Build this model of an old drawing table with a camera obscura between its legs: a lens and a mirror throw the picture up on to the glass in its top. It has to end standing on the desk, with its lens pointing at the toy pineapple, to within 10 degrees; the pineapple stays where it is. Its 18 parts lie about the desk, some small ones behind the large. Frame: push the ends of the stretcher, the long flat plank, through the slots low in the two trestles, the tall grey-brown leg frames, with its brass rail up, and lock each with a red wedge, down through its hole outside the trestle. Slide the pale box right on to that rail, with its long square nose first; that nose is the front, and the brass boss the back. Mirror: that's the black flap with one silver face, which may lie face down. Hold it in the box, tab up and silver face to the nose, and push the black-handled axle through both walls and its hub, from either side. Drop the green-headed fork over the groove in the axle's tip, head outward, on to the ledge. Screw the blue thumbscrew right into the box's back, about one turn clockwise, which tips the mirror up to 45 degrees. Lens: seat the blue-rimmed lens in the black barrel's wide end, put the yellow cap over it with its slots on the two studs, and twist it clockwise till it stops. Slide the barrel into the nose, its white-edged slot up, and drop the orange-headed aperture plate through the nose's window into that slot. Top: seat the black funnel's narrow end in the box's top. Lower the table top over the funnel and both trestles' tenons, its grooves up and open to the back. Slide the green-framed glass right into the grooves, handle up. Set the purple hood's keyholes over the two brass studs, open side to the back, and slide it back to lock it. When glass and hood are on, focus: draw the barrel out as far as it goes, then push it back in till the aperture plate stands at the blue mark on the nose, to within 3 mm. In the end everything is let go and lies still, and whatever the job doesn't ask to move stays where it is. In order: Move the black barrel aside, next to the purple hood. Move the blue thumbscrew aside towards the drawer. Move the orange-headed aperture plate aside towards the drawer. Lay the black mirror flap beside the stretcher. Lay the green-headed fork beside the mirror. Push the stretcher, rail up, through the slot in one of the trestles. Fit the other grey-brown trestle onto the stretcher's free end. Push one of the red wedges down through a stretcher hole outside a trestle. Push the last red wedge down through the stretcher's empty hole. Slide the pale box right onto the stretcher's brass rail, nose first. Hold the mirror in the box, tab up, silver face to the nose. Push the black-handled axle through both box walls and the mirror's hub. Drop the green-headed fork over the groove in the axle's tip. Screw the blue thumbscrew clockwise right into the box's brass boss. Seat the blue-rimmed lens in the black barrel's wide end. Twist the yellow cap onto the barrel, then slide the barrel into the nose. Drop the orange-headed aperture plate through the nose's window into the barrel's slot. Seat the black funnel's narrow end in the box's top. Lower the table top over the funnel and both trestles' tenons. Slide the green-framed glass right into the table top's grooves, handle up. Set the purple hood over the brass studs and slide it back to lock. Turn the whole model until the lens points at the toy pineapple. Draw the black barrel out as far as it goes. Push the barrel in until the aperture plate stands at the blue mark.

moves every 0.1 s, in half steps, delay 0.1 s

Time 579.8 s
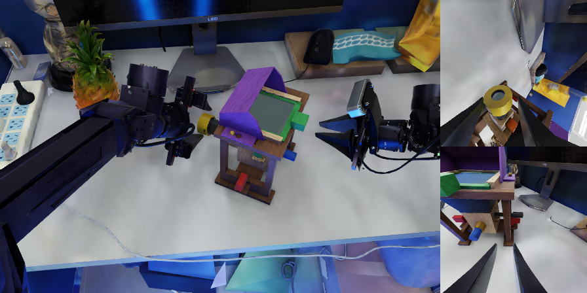C553 R551633359415535539542501591026 L497636368551565556528426561055

L506512501
L504510501
L503508503
L503508503
L502510500
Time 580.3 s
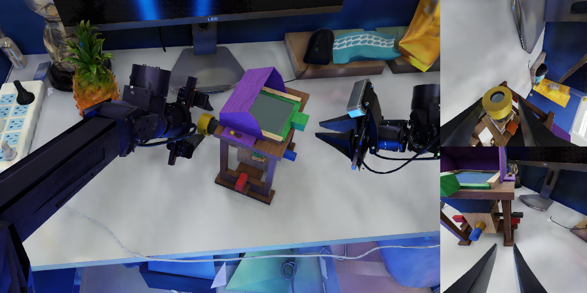C553 R551633359415535539542501591026 L497636368551565556528426561055

L502508499
L502504500
hold
hold
hold
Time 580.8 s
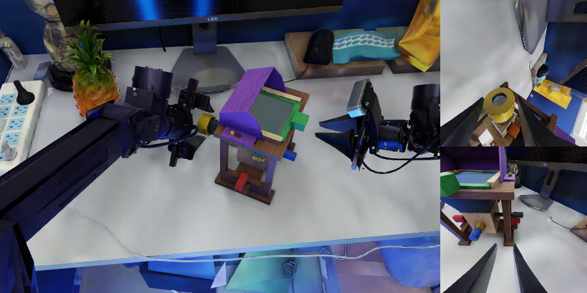C553 R551633359415535539542501591026 L497638368550566556528427562055

hold
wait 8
L500500500500500500482
L500500500500500500482
L500500500500500500489
L500500500500500498494
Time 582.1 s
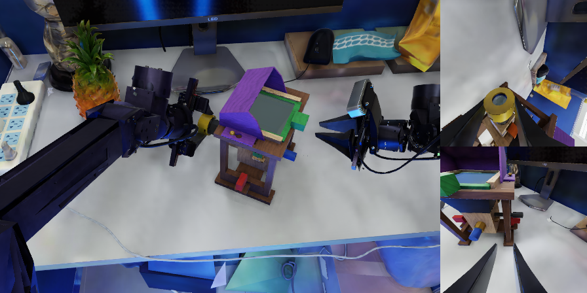C553 R551633359415535539542501591026 L497637368550566556528427562044

L500500500500500498494
L500500500500500500494
L500500498500500500504
hold
L500500500505500497500
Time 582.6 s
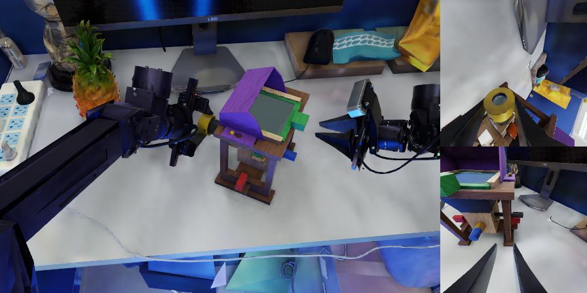C553 R551633359415535539542501591026 L497638368551565556527426562044

L500498500509500496500
L500498500512500495500
L500498500512500495500
L500498500512500493500
L500498500512500493500
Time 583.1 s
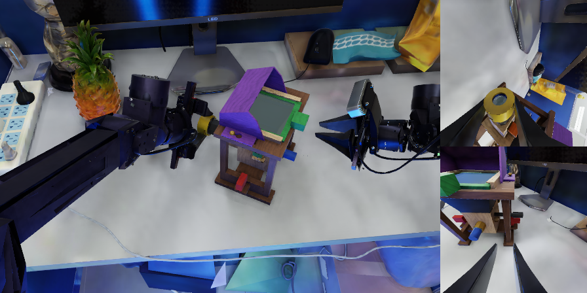C553 R551633359415535539542501591026 L497637368553559562524420555044

L500498500512500493500
L500498500510500494500
L500498500510502494500
L500498500512502495500
L502498500512500493500
